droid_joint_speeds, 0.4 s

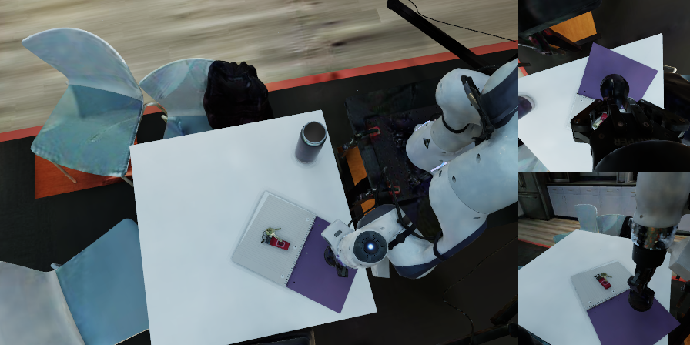R joints 51 21 -15 -142 16 162 39, 384 260 139, -2 0 -100, 31 95 0, 23. Camera 633 247 1244, -6 -26 -96, -97 23 0

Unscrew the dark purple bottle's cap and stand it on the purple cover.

[-0.06, 0.21, 0.11, 0.13, 0.07, 0.07, -0.03, 1.00]
